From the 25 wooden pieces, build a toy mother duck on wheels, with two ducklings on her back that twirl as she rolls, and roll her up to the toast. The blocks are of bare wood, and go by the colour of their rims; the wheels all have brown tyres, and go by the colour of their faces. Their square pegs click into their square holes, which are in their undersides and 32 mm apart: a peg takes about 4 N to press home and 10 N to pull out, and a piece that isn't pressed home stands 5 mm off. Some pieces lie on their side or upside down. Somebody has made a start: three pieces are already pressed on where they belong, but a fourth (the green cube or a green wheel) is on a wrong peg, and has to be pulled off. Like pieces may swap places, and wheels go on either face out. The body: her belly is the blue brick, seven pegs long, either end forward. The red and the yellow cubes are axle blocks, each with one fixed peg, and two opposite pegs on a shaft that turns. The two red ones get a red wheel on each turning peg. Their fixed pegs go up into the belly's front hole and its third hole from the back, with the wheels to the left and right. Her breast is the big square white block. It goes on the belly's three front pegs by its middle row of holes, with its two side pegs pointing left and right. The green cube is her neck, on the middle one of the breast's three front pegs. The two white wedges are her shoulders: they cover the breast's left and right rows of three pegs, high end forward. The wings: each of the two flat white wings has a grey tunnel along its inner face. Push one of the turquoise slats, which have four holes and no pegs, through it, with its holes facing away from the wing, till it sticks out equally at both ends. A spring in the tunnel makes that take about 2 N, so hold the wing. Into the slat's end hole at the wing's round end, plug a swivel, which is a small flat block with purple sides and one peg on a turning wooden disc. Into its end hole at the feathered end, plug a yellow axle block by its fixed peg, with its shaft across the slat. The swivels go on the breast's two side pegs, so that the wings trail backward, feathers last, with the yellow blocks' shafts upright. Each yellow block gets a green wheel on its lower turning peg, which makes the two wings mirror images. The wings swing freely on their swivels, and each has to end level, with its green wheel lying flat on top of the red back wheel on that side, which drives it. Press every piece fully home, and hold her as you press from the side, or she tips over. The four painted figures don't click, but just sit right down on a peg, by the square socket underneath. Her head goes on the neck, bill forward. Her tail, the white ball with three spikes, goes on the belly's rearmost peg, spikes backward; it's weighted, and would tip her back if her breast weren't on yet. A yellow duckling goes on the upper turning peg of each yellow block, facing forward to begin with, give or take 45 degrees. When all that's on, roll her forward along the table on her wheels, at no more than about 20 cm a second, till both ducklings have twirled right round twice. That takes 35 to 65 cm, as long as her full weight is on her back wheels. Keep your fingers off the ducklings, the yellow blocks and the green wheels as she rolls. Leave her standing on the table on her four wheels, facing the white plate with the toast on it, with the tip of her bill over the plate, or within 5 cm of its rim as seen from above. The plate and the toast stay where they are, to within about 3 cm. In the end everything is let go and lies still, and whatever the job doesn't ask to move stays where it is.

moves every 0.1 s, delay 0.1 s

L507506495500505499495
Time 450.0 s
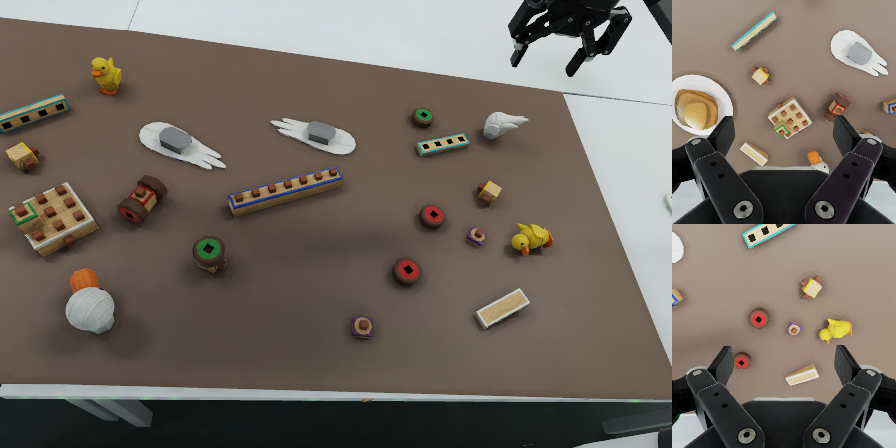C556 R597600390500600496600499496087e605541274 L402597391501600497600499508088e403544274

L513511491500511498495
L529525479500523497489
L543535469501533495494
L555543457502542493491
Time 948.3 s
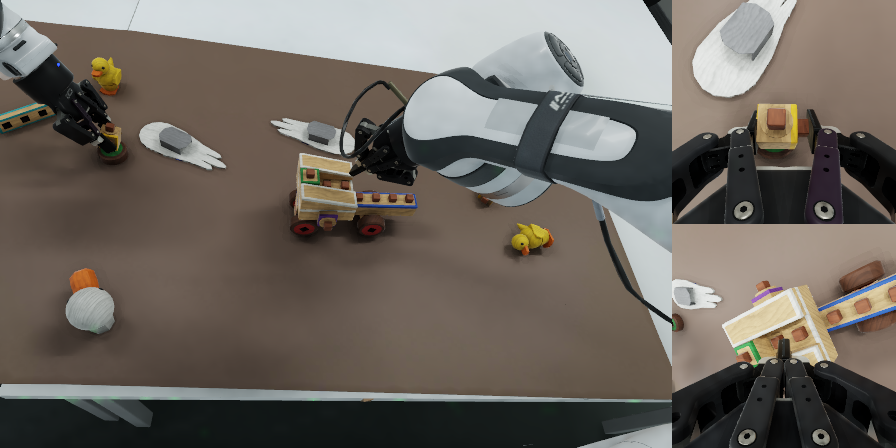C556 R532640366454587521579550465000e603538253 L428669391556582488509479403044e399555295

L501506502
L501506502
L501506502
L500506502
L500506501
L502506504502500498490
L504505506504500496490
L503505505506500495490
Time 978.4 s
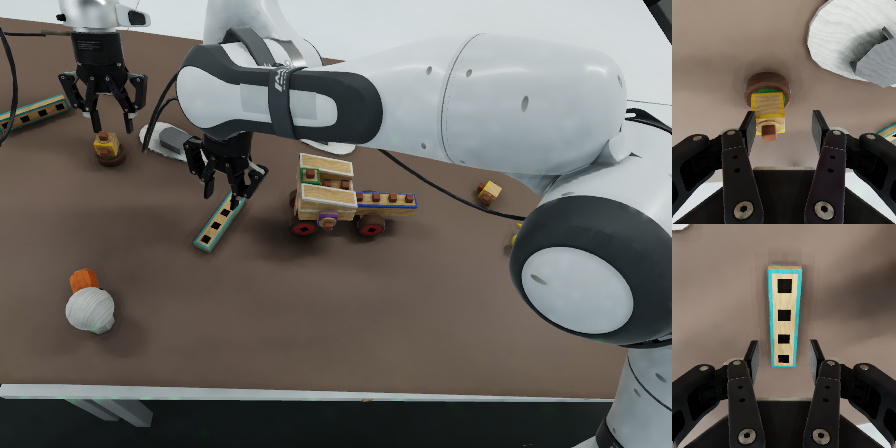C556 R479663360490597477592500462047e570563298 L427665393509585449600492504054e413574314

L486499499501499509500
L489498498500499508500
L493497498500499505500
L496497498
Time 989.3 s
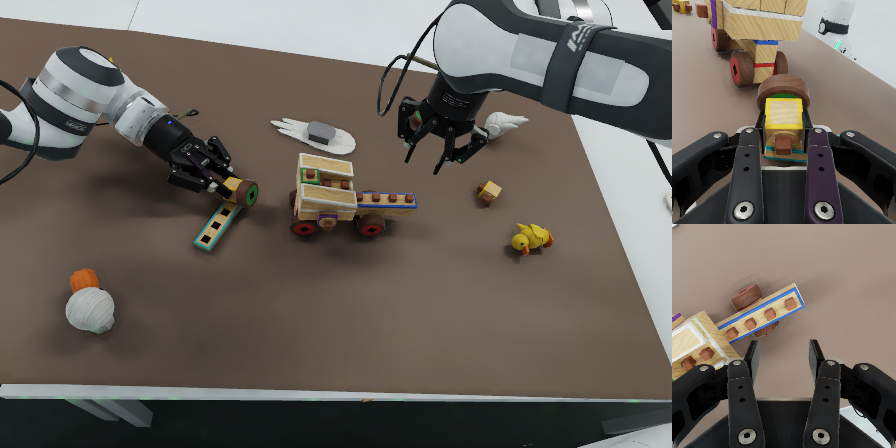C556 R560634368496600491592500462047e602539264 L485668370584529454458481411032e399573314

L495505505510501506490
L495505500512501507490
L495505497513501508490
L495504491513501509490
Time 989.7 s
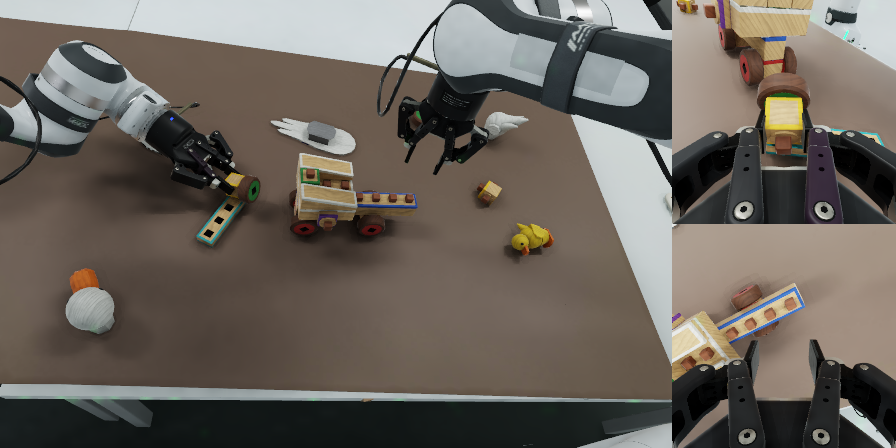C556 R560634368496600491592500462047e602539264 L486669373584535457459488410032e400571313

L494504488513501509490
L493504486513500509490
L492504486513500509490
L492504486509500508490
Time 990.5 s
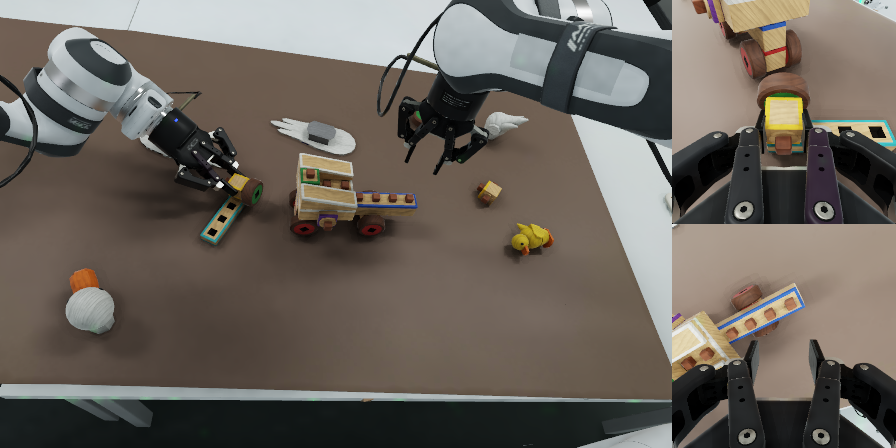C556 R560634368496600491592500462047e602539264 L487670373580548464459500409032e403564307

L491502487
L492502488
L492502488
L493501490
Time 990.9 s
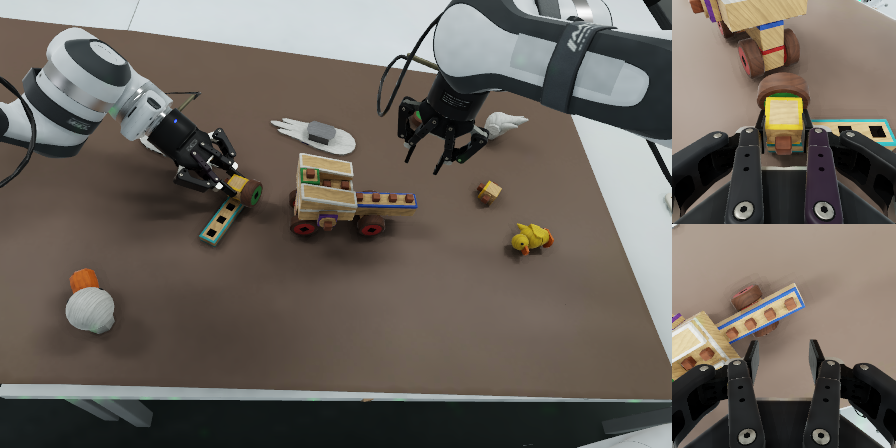C556 R560634368496600491592500462047e602539264 L486670372580549465459500409032e403564306

L494501492
L495501495
L497501498
L497500500
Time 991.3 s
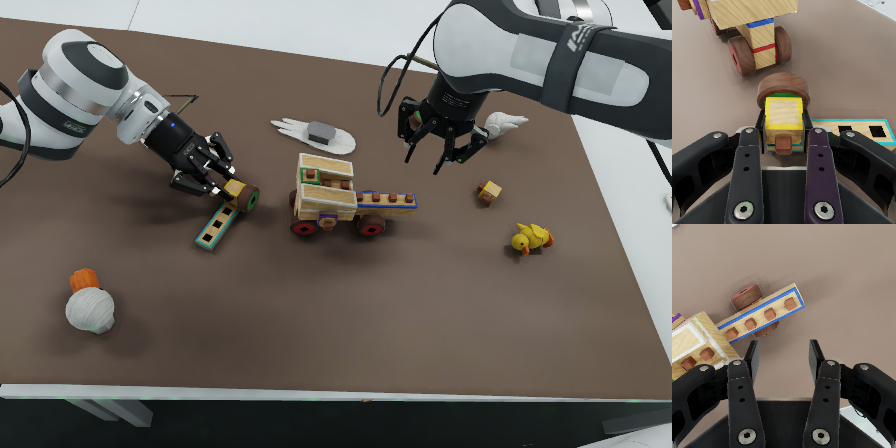C556 R560634368496600491592500462047e602539264 L485670369579550464459500409032e403562304

L498501501
L498501501
L498501501
L498500501
L498501501
L498501501
L498501501
L499501500500500502490
L500502500501501503490
L501503500502501505490
L502504500502502506490
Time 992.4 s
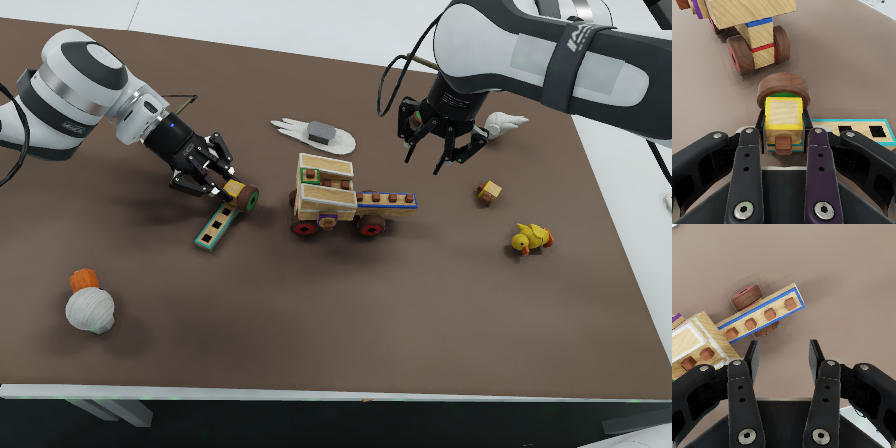C556 R560634368496600491592500462047e602539264 L485670369578551464459500409032e403562304

L501509500502501507490
L500514500501501506490
L500517501500500506490
L499521501500500506490
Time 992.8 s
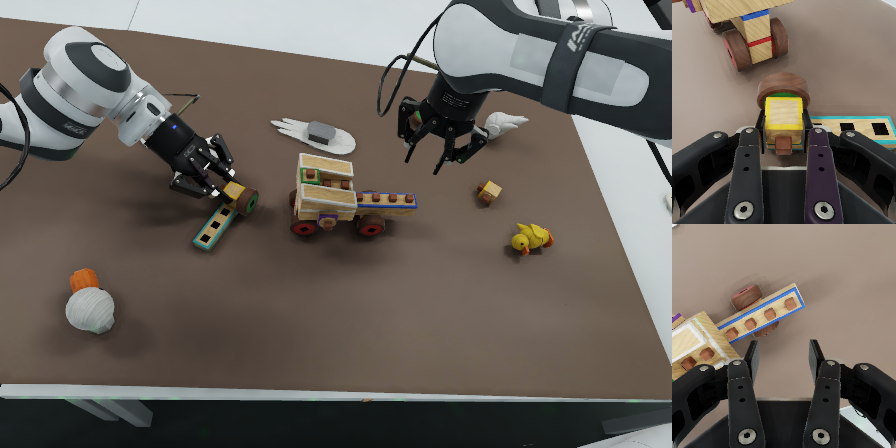C556 R560634368496600491592500462047e602539264 L485671369576555465458501409032e404561303

L498523501500500506490
L498526501500500506490
L497529501500500506490
L497532501500500506490
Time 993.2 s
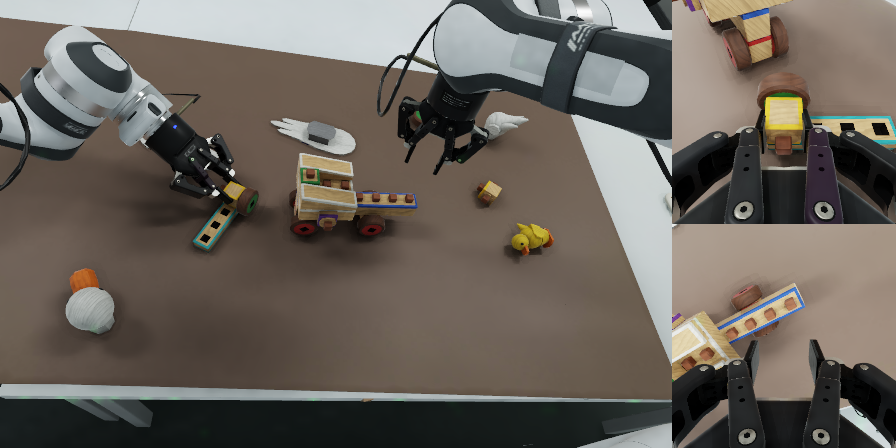C556 R560634368496600491592500462047e602539264 L485671369576555465458501409032e404561303

L496534501501500506490
L496534501504500505490
L496534501507500503490
L496533501503500505490
L496533500499500506490
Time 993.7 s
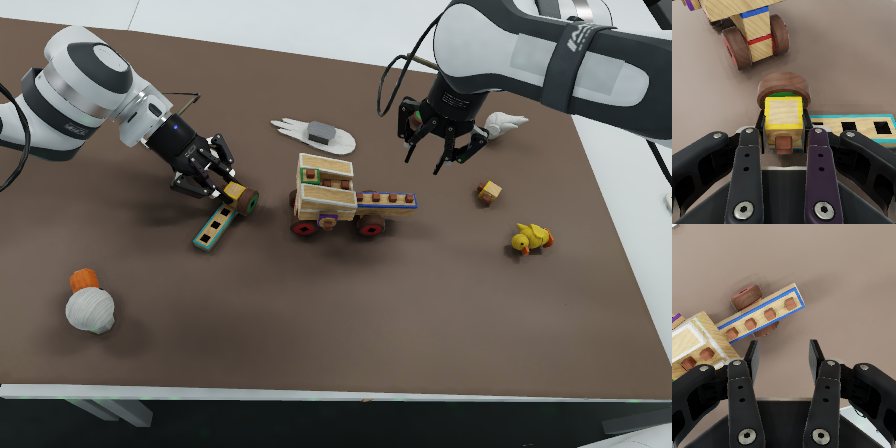C556 R560634368496600491592500462047e602539264 L485672369575557467458503410032e404560302

L496533499494500507490
L495533499491500509490
L496533499494500507490
L496532500499501504490
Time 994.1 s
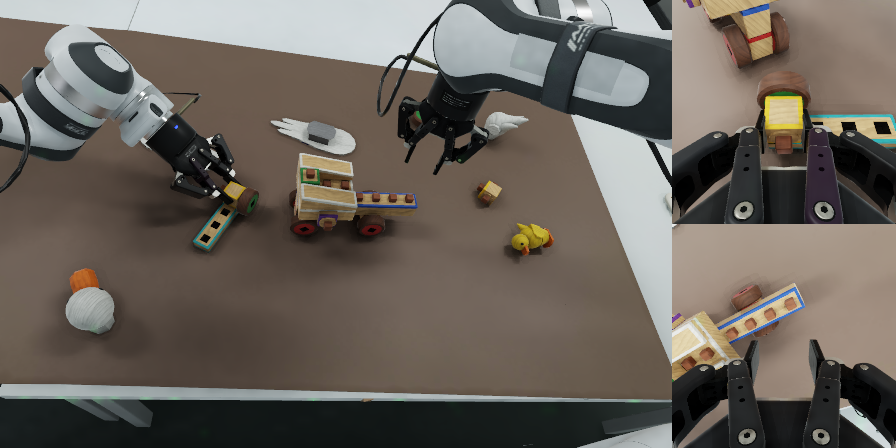C556 R560634368496600491592500462047e602539264 L485672369574558466458500409032e405560302

L496532500499501503490
L496532500499501503490
L496532500499501503490
L496532500499501503490
L496532500499501503490
L496532500499501503490
L496532500499501503490
L496532500499501503490
L496532500499501503490
L496532500499501503490
L496532500499501503490
L496532500499501503490
L496532500499501503490
R495500508501496502514 L496529500
R491500517502493504514 L497526500
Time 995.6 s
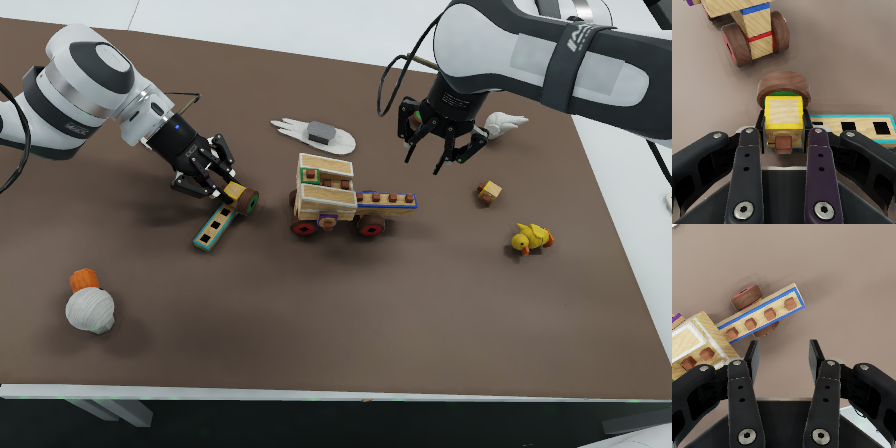C556 R560634368496600491592500462047e602539265 L485672369574558466458500409032e405560302

R480500535506481510514 L497518500
R470500552509470515500 L498510500499501502490
R465502563514459520500 L498501500
R465504567517451523500 L499492500500500501490
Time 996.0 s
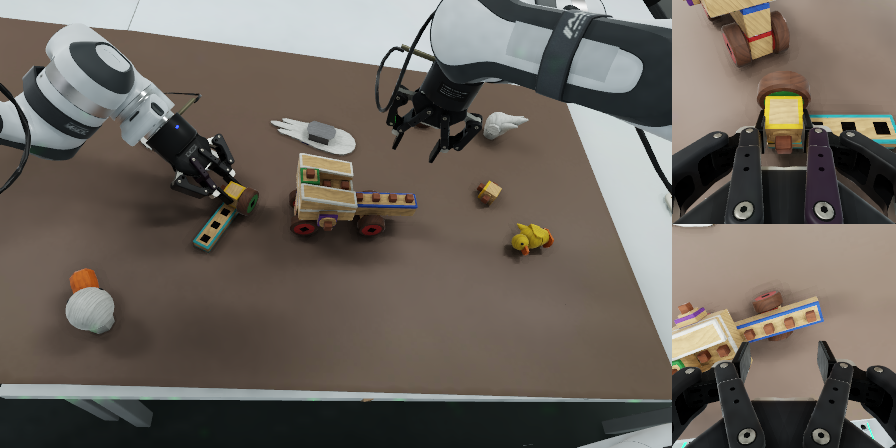C556 R553633377486599497598513487061e601540269 L485672369574558466458500409032e405560302

R468504565521449522500 L499485500
R479503550518462517500 L500485500
R481501547520463516500 L501477502
R486499535516472512500 L502478504
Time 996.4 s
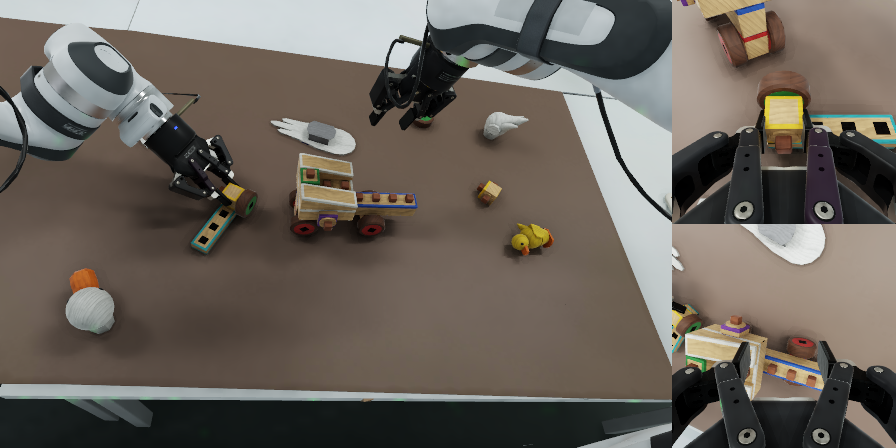C556 R545634391466594503589531534061e599542277 L484671368573559466458500409032e405559301

R483504540521467513500 L503476505
R480509544525465514500 L503476505498500499490
R483511539521471512500 L504479505
R485530539523473511500 L504481504497500498490
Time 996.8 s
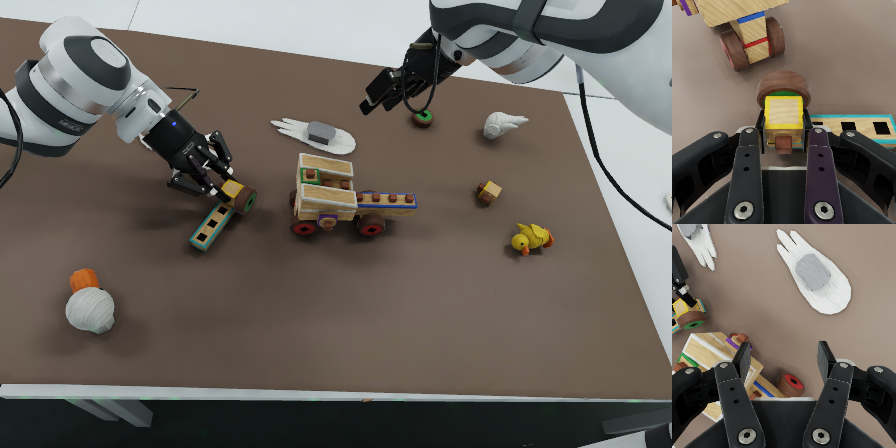C556 R539635399452587508567531567061e598545283 L484669368573560467457502410032e405558299

R483544540525472511500 L504483504497499498490
R482561541528471511500 L504484504497499499490
R484573541529472510500 L504484504497499499490
R487569538526476509500 L504484504497499499490
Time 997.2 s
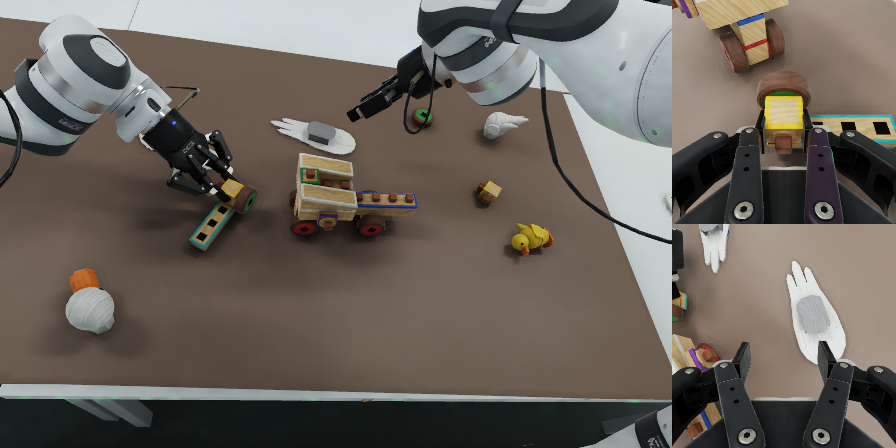C556 R534650408439578513541516590061e597550293 L484668368573560467457501410032e405557299

R489559536522480508500 L503485505
R491537530515487506500 L503488506
R492520525511493504500 L503493505
R490510520507497503500 L502498503
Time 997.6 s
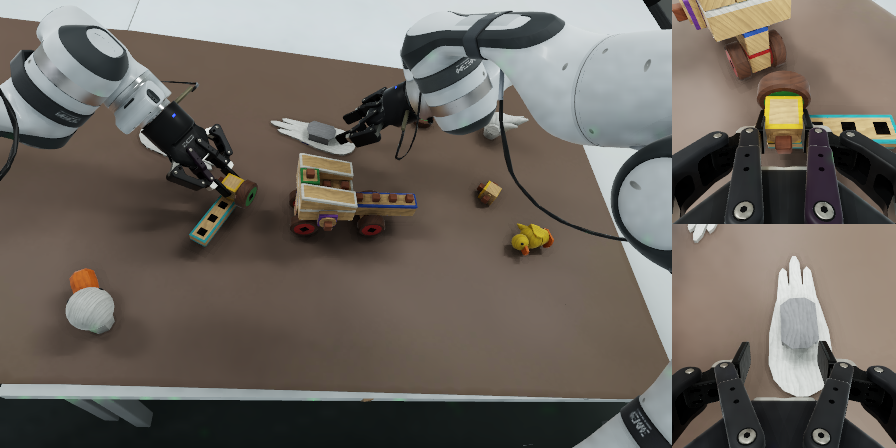C556 R531667414433573514524504597061e596558305 L484664369574559466458500409032e405557298

R488507515505499502500 L502501501
R489508512504500502500 L502502501
R491509512504500502500 L502502501
R495509511503500502500 L502502501
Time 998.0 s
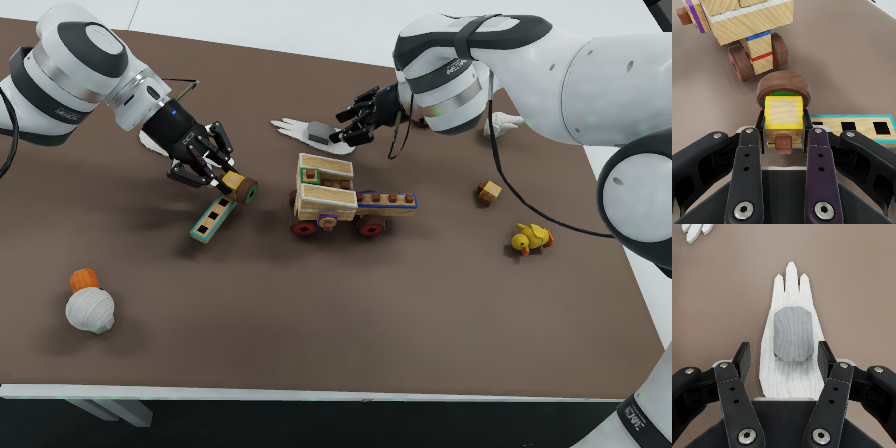C556 R527668415432572514523502597061e596561308 L484664369574558466458500409032e405557298

R498507511503500501500 L502502501
R500505510503501501500 L502502501
R500503510503501501500 L501502501
R500503509503501501500 L501502501
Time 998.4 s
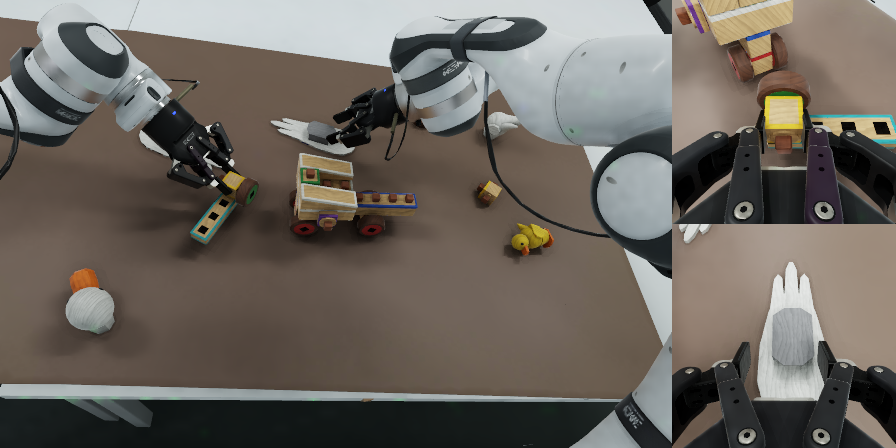C556 R527669416432572514522502597061e596562309 L485664369574558466458500409032e405557298

R500503509503501501500
R500503507
R500503505
R500501503
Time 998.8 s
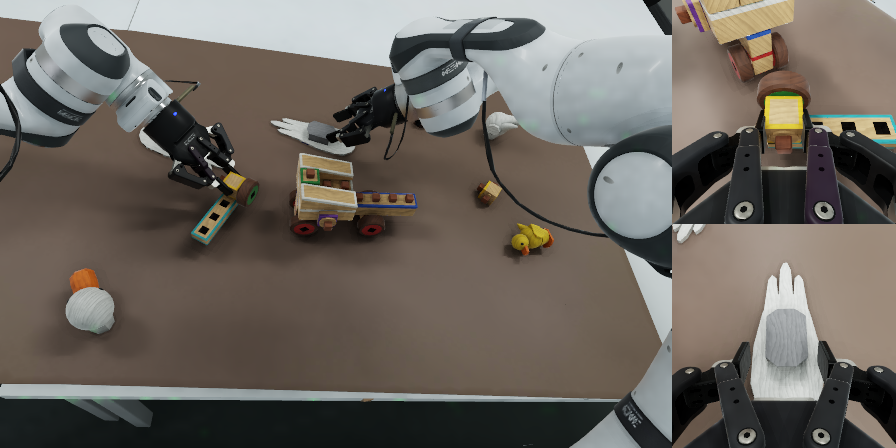C556 R527670417431571516523500597061e595562309 L485664369574558466458500409032e405557299

hold
hold
hold
hold
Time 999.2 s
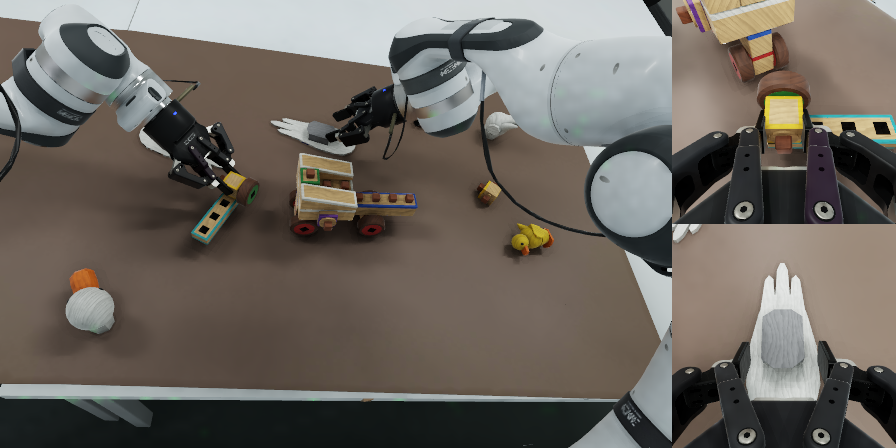C556 R527670418431571517523500597061e595563310 L485664369574558466458500409032e405557299

hold
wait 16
R496504499
R492508500
R489511501
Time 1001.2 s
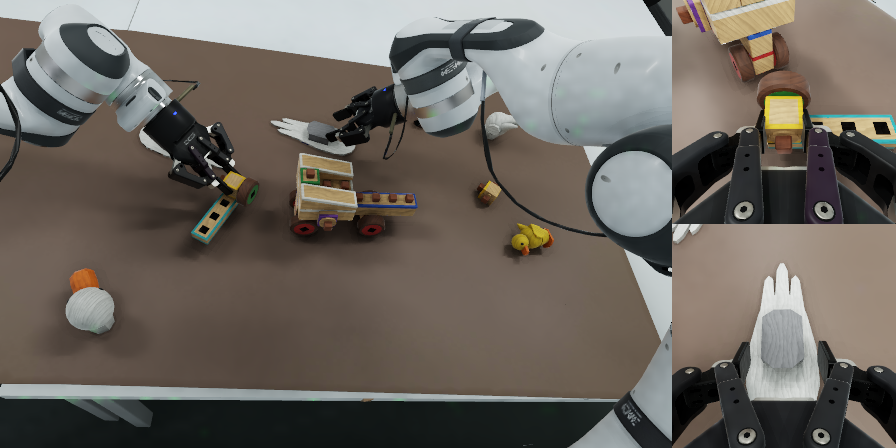C556 R526670418431570516523500597061e596563310 L485664369574558466458500409032e405557299

R488513504
R489515506
R490515508
R489514510
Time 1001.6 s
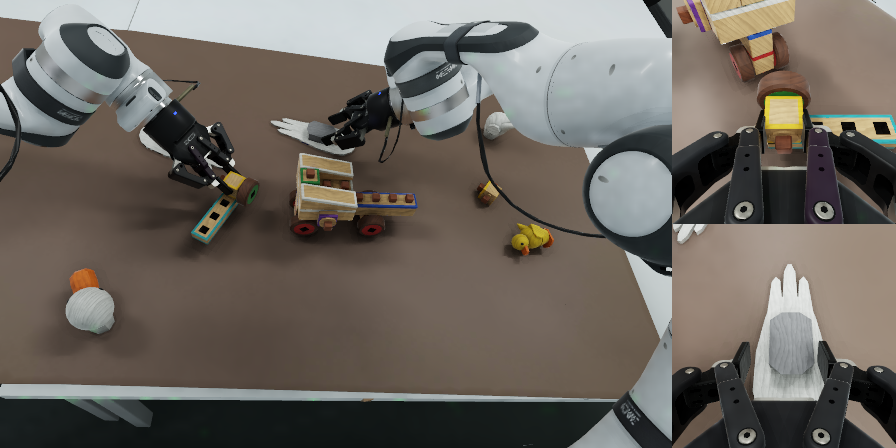C556 R524672416431571515522501597061e595564310 L485664369574558466458500409032e405557299

R488513511
R489511512
R489510513
R490509513
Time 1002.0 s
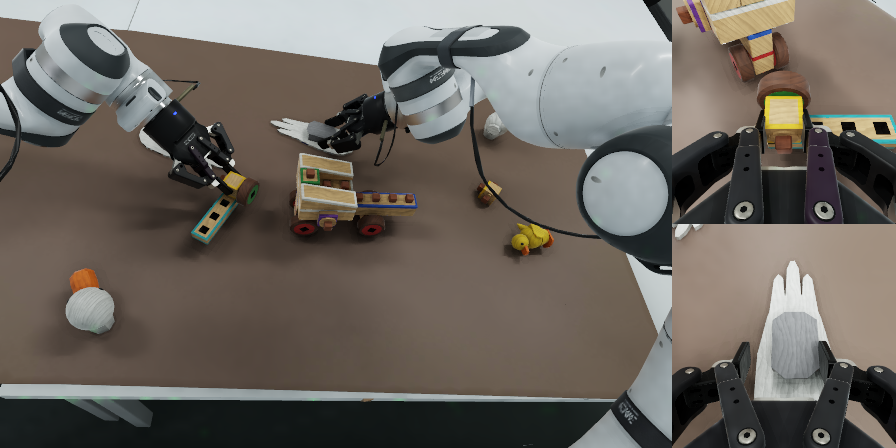C556 R523674416431571515522501597061e594565311 L485664369574558466458500409032e405557299

R492508512
R493507512
R494506512
R494505512
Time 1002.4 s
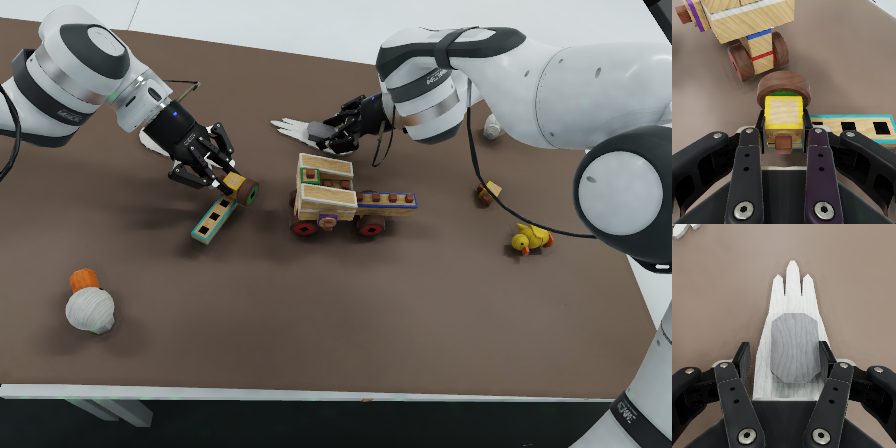C556 R522675416431571515522501597061e594566312 L485665369574558466458500409032e405557299

R494505512
R494506510
R496505507501500500460
R498503504501500500460
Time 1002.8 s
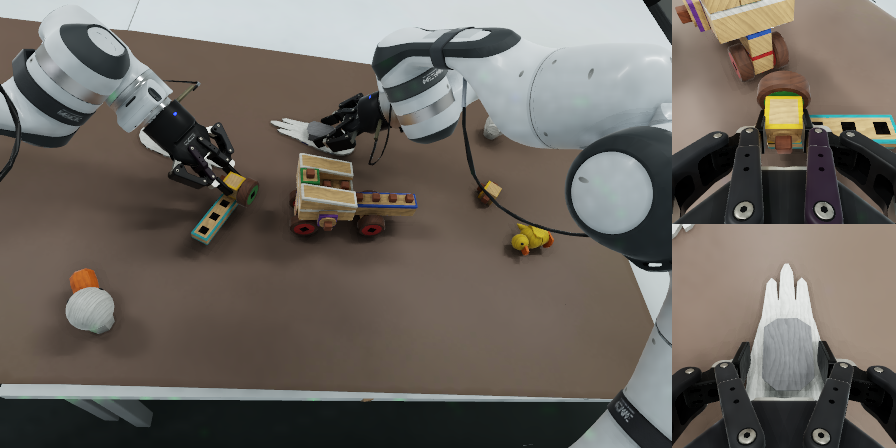C556 R520676419431570516523500597061e593567313 L485665369574558466458500409032e405557299

R501501502500500500460
R501501498499499500460
R502502497499499499460
R502502497499499499460
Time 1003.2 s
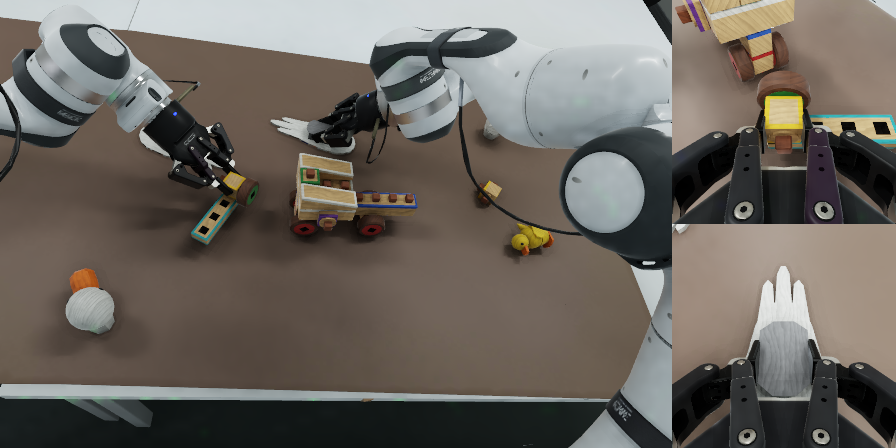C556 R520675420431570517523499597042e593568314 L485665369574558466458500409032e405557299

R502502497499499499460
R502502497
R502502497
R502502497
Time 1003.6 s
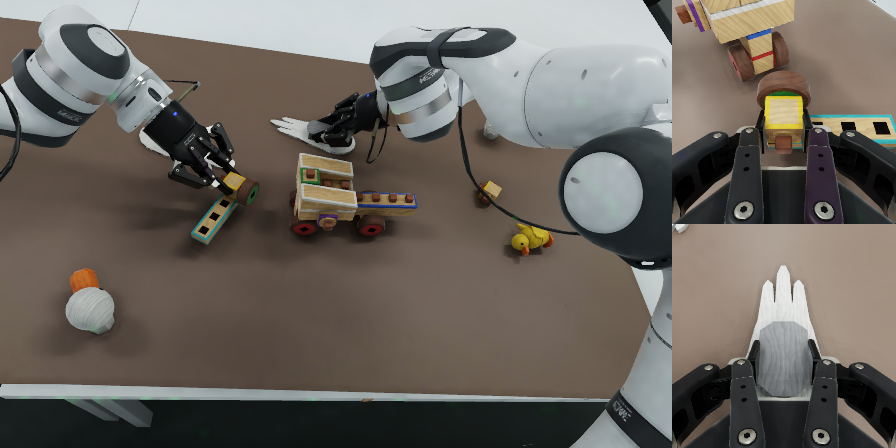C556 R520676420431570517523499597042e593568314 L485665369574558466458500409032e405557299

R502502497
R502502497
R502502497
R502502497
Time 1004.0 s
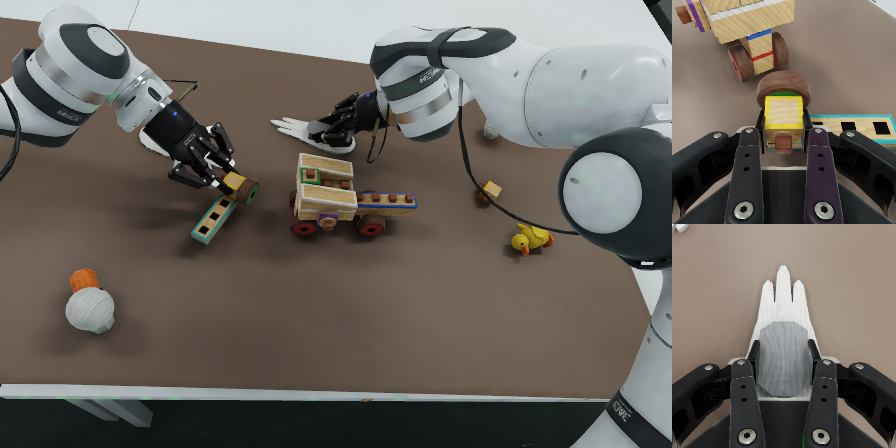C556 R520675420431570517523499597042e593568314 L485664369574558466458500409032e405557299

R502502497
R501502497
R501502497
R501502497
R501502497
R501498497
R501494498
R498480495498501500490 L492496503495496503490
R496465493496501500490 L484491506490491507490
R489442485491503500490 L465481512478480516490
R484421478487504499490 L449473516468472523490
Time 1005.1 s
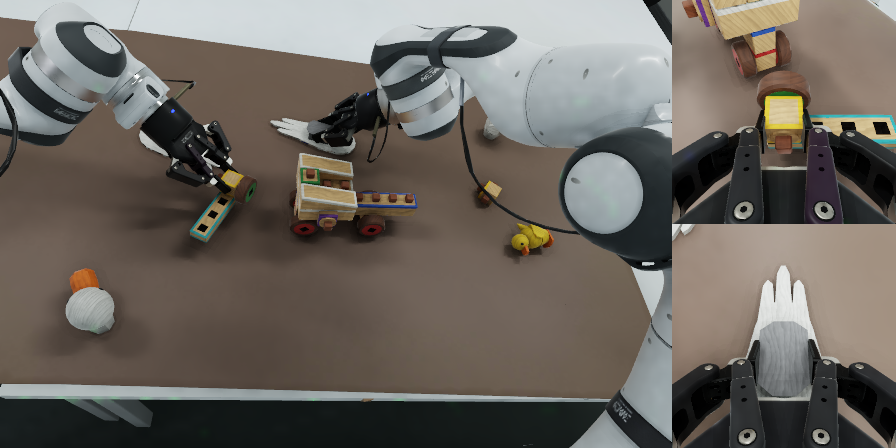C556 R519673418431571513523504597042e593566311 L482663371574559468467491406032e404556297

R479405472484505499490 L434465518461466529490
R478398467483506499490 L427460520457462532490
R476404462480507498490 L425459522456458533490
R475412459478508497490 L425460523456456533490
